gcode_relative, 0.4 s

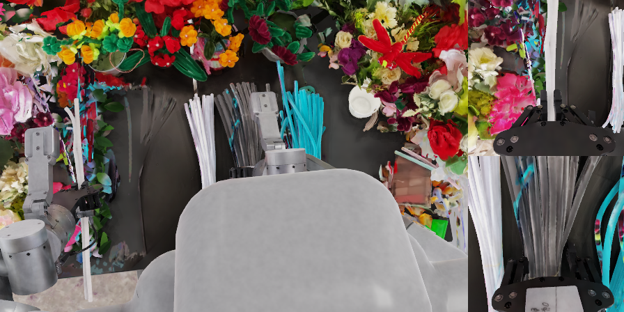R 268 -10 32, 24 16 -96, 3 -99 -16, 43. L 238 267 179, 48 -10 -87, 1 -99 12, 8. Camera 34 44 1329, 20 -2 -98, -10 -100 0

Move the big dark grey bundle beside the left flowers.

T1 G91 G1 X-12.0 Y11.3 Z47.9 A1.1 B0.2 C0.1 S0.0
T2 G91 G1 X0.0 Y0.0 Z0.0 A0.0 B0.0 C0.0 S0.0
